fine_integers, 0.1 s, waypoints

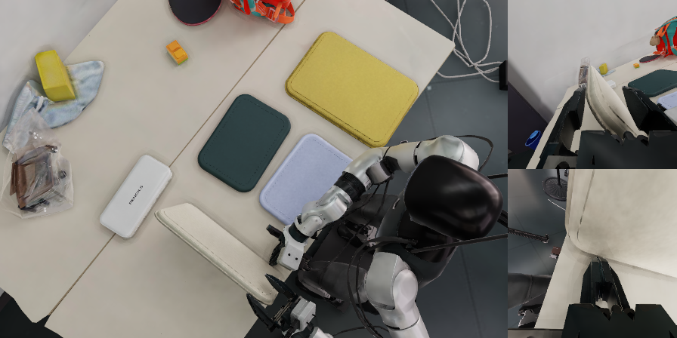R 192 213 11, 11 77 -63, 95 10 29, 0. L 184 282 202, 98 -18 12, -13 -93 -35, 53. Camera 193 290 1217, 14 -19 -97, -82 -57 0
19240,21340,1090,-15467,-19775,-10335,0,18420,28238,20199,-19319,5324,-22430,5325

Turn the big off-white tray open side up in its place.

19459,21516,1294,-15256,-19689,-10492,0,18224,27557,20807,-19126,4471,-22886,5036
